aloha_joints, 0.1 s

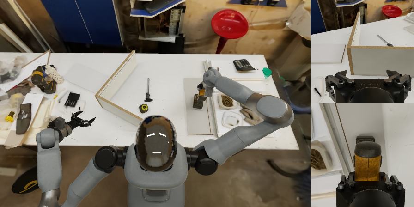R joints -99 -48 53 107 -9 29 -44, 509 -319 213, 33 -7 -94, 21 98 0, 54. L joints 142 -52 -113 -122 -52 34 53, 303 446 229, 74 -34 -58, -42 -91 0, 102. Camera -143 -5 1230, 47 2 -88, 2 -100 -1
[2.475, -0.907, -1.967, -2.135, -0.911, 0.589, 0.922, 1.00, -1.721, -0.842, 0.928, 1.859, -0.159, 0.503, -0.762, 0.53]

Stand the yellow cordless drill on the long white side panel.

[2.475, -0.907, -1.967, -2.135, -0.911, 0.589, 0.922, 1.00, -1.729, -0.841, 0.926, 1.859, -0.163, 0.500, -0.756, 0.13]
